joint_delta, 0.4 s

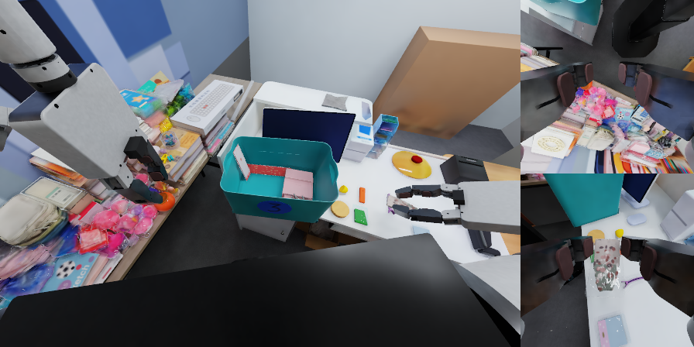R joints 4 -35 -22 -93 137 72 -98, 273 -568 156, 47 57 -67, 76 -65 -3, 55. L joints -22 78 -31 -97 -120 120 -9, 331 234 346, 1 1 -100, -100 4 0, 60. Torso joints 268. Base. Head -8 54. Camera 62 -10 745, 57 -8 -82, -14 -99 0

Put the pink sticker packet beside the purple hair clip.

R559472369529487426447499 L500500500500500500500499 B500500499
